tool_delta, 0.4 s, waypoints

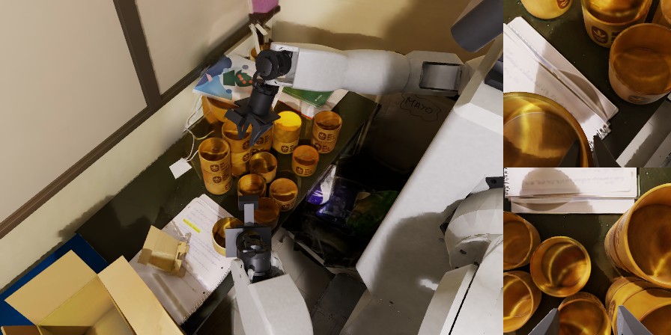R -12 746 620, -30 90 -31, -76 -2 65, 34. L -16 834 402, -10 73 67, 99 7 8, 8. Camera 974, 0 82 58, 100 0 0

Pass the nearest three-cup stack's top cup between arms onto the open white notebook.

R400561454486503531501 L444417487541500450492
